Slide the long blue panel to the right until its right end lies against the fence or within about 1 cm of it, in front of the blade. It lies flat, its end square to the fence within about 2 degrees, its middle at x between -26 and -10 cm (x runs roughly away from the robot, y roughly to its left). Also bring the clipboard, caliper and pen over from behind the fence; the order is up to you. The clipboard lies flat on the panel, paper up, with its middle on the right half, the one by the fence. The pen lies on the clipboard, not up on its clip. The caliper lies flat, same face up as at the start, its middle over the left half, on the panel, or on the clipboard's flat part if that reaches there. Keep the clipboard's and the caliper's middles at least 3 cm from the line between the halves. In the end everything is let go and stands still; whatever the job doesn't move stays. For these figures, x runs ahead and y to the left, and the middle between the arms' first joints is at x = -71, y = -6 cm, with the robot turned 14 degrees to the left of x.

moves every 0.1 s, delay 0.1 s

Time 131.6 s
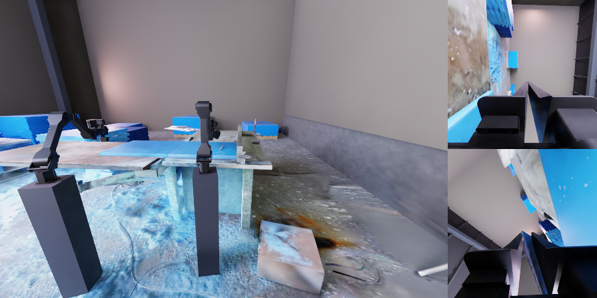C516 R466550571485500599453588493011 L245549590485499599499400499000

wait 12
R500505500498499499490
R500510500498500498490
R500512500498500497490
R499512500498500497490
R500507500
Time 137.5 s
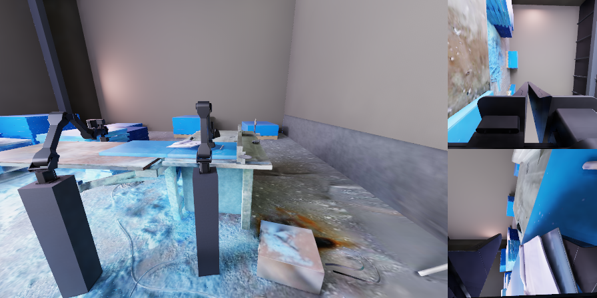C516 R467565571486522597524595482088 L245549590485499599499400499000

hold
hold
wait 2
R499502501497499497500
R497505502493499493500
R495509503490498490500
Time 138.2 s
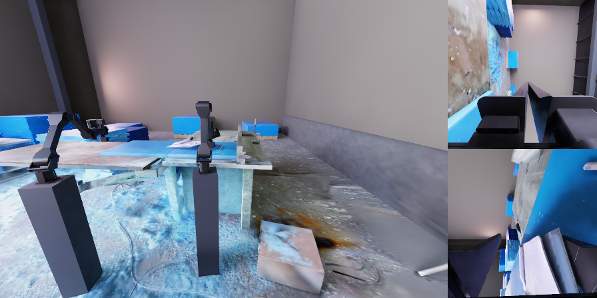C516 R467566571486527595528593478086 L245549590485499599499400499000

R495511504489498488500
R496512503489497489500
R497512502490497490500
R497512501490498491500
R497513500490498491500
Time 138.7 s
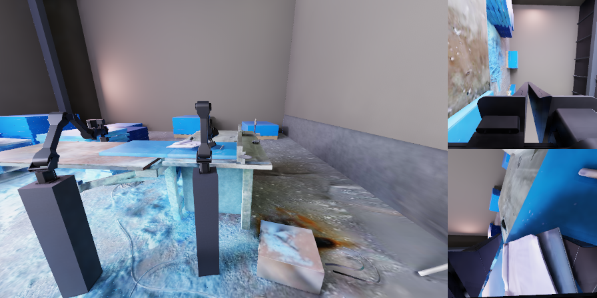C516 R466572572489545588546581464086 L245549590485499599499400499000

R497514500489498491500
R498514500489497490500
R497514500488497489500
R498515500487498488500
R498511497489499491500
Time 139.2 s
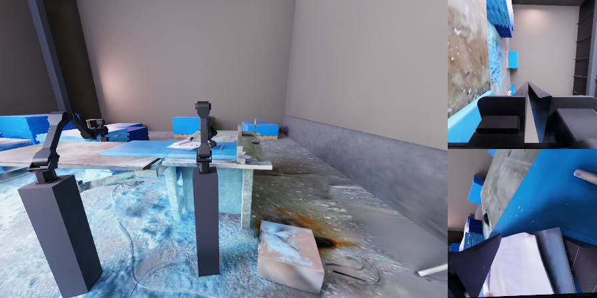C516 R465578572496563577561563452086 L245549590485499599499400499000

R499508493492499494500
R498505490496499497500
R499502489
R500503487498500499500
R499502487
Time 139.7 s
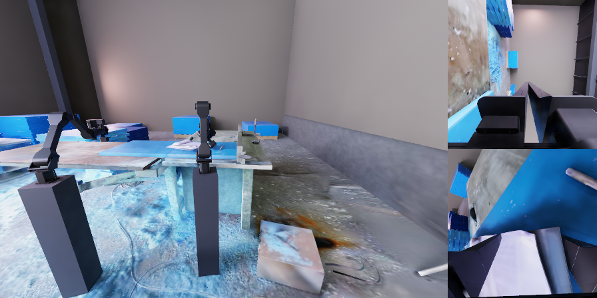C516 R465580567499569573565556448086 L245549590485499599499400499000

R500501487499499499500
R502501488499499499500
R504501489
R506501489
R507500490
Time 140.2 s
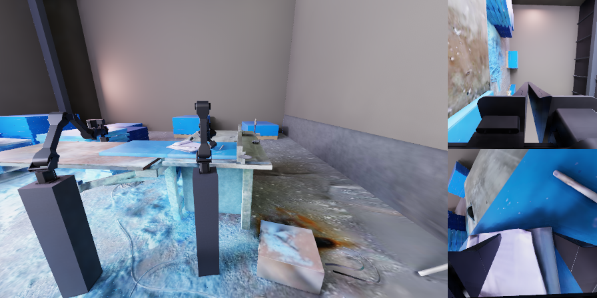C516 R467579562500569572565554447086 L245549590485499599499400499000

R507500490
R506499490
R506499490
R504493493
R502490496
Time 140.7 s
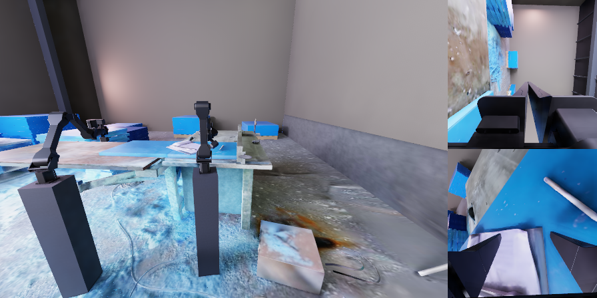C516 R470577558500569572565555448086 L245549590485499599499400499000

R500487498
R500488498
R501487498
R501487498
R500487498
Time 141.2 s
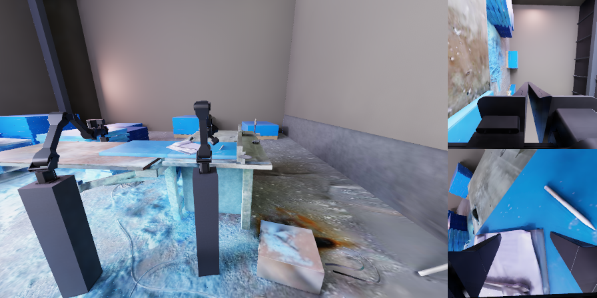C516 R471569557500569572565555448086 L245549590485499599499400499000

R501487498
R500493498
R500497499
hold
R499502499
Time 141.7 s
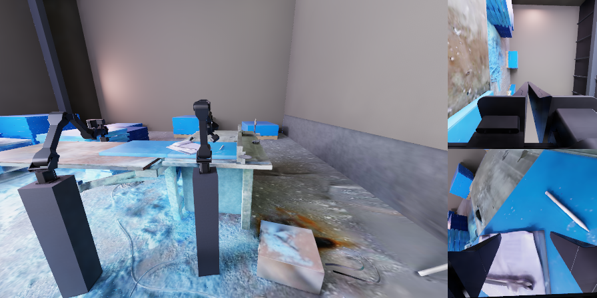C516 R471566557499569572566555448086 L245549590485499599499400499000

hold
hold
R500502499
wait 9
R501500501499500499500
R504501503496498496500
R510500506493496493500
R515501507490493490500
R518503507486491488500
R521503507484489487500
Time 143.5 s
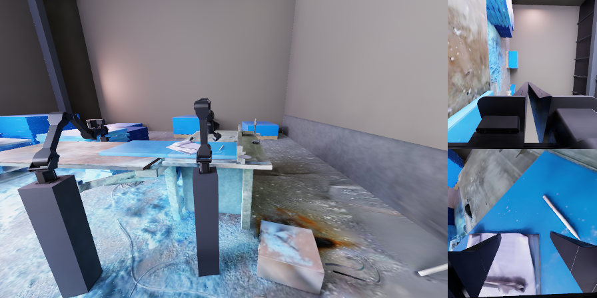C516 R476566559502578562576539448086 L245549590485499599499400499000

R523503506482487488500
R525504504481486489500
R525503501481485491500
R524503499482484493500
R522503497483485495500
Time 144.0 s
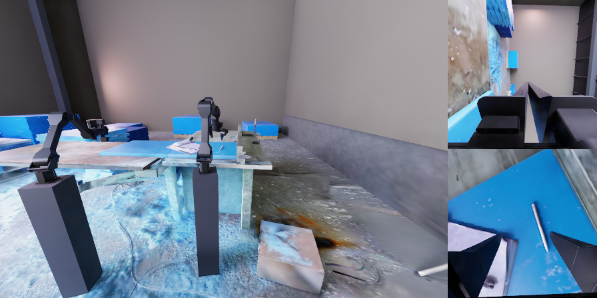C516 R489568561504593535592510462086 L245549590485499599499400499000

R519502496485486496500
R516501495487488498500
R512501496491491499500
R507501498494495500500
R503501499497498500500
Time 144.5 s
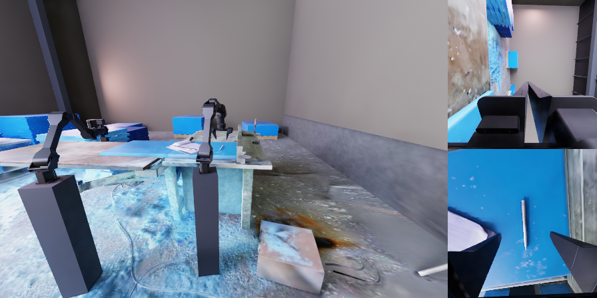C516 R496568559502599517598502478086 L245549590485499599499400499000

hold
hold
hold
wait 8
R500505500500500500460
R500509500500500500460
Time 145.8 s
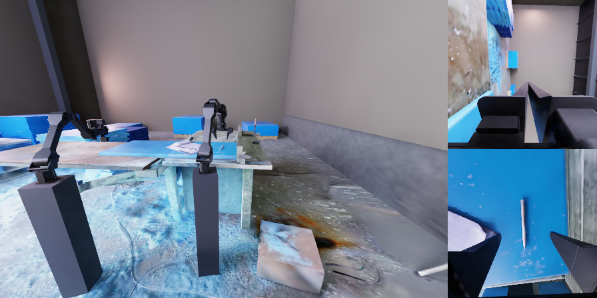C516 R496569559502599516598502479071 L245549590485499599499400499000

R500512501500500500463
R500512501501500500485
R500512500501500500506
R499512500
R500511501
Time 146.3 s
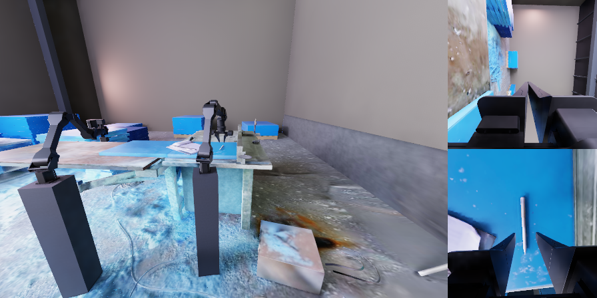C516 R496575559502599517598502479034 L245549590485499599499400499000

R500511500
R500508500
R500507501
R500506502
R500507502
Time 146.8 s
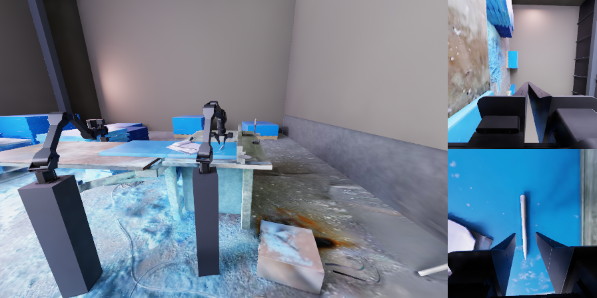C516 R496579559502599517598502479034 L245549590485499599499400499000

R500504501
R501504501
R500504501
R500506501
R500505501
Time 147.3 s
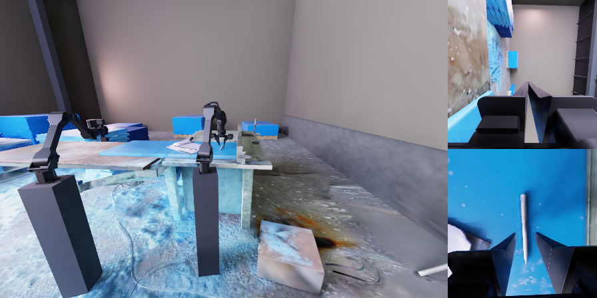C516 R496582559502599517598502479034 L245549590485499599499400499000

R500504501
R501503501
R500504501
R500505501
R500504501
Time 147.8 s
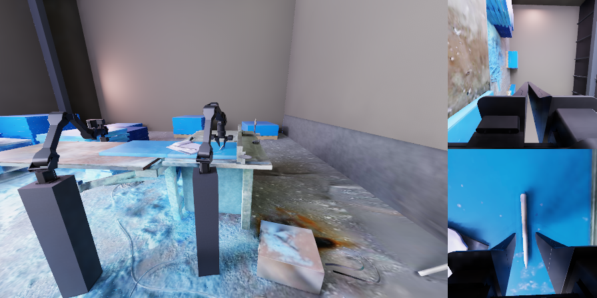C516 R496584560502599517598502479034 L245549590485499599499400499000

R501503500
R500503501
R500505501
R501503500
R500503500
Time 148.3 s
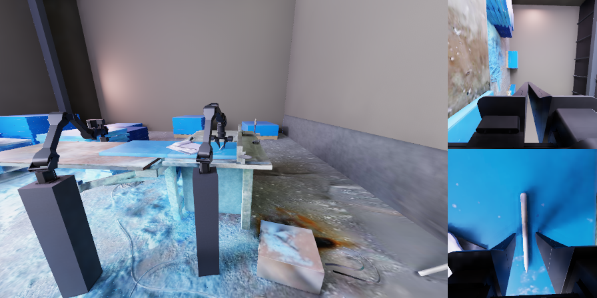C516 R496586560502599517598502479034 L245549590485499599499400499000

R500504500
R499504500
R500503500
R500503499
R500502499
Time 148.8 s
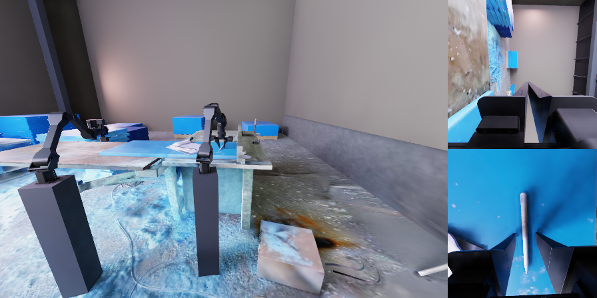C516 R496586560502598518598502479034 L245549590485499599499400499000

R500502500
R500503500
R500502500
R500502500
R500502500
R500503499
R500503499
R500502500
R500502500
hold
R500502500
R500502500
R500502500
R499502500
R500502500
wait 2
R500503499
R500502500499500500495
R500502500499500500495
R499503500499500501495
R499502500500500501495
R500502500500500500495
R499503500499500500495
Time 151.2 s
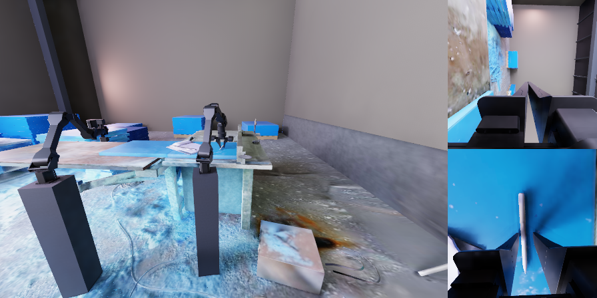C516 R497586560503598517598501478021 L245549590485499599499400499000

R498503500499499501495
R498502500500500501495
R499502500500500500495
R498502500500499500495
R497502500499500501495
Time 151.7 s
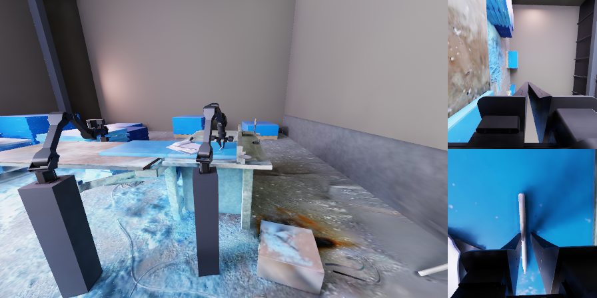C516 R497586560503598517598501479010 L245549590485499599499400499000

R498502499499500501495
R499502500500500500495
R498502500500500501495
R499502499500500501495
R500502499499500500495
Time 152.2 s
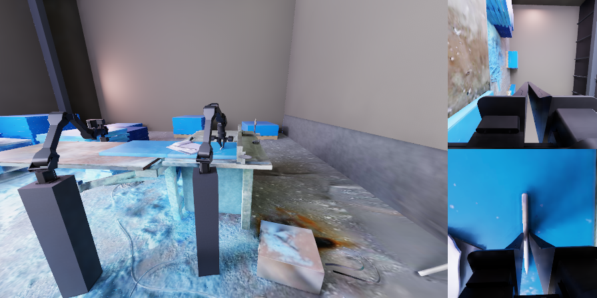C516 R497586560502598518598502479007 L245549590485499599499400499000

R499502499499500500495
R499497500499500500508
R499492499
R498489499
R500485500
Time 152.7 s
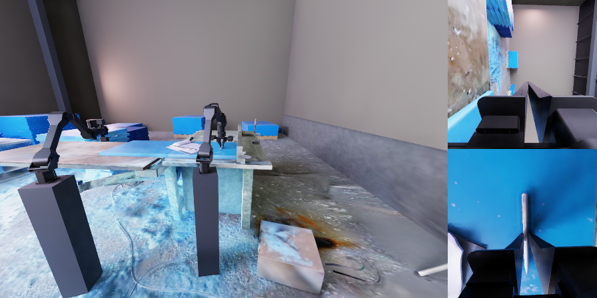C516 R496585560502599515598502479007 L245549590485499599499400499000

R501483501
R501482501
R501485501
R501486500
R500486500
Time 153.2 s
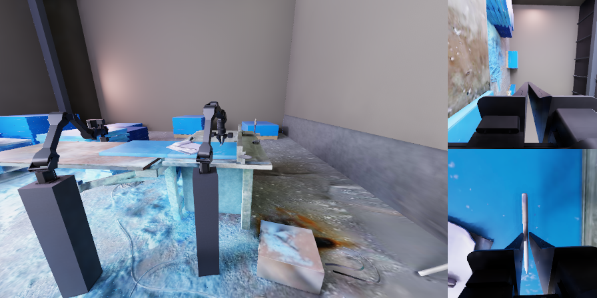C516 R496578560502599515598502479007 L245549590485499599499400499000

R501491500
R500495500
hold
R500498501
R501498501
R500497501
R500498500
hold
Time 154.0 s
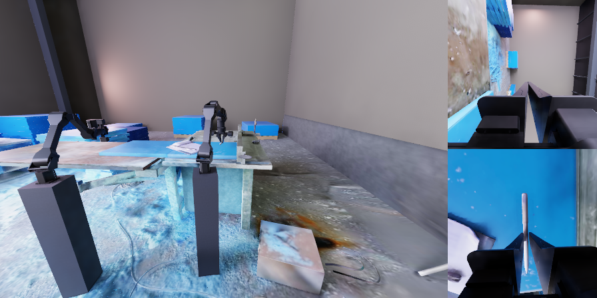C516 R496575560502599516598502479007 L245549590485499599499400499000

hold
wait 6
R494501502500496500500
R477501507500486500500
R456500512500474500500
R436500515500464500500
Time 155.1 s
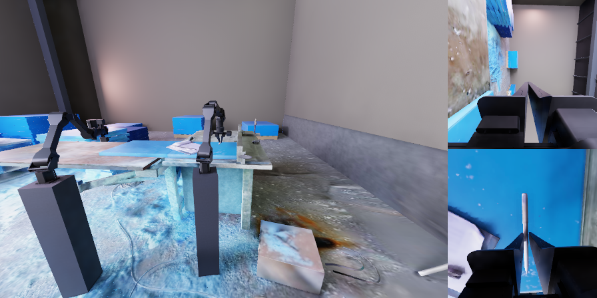C516 R488576562499599516600502496007 L245549590485499599499400499000

R424500512500457499500
R417501508500454499500
R418502501500455499500
R427502495500460499500
R442501493501468500500
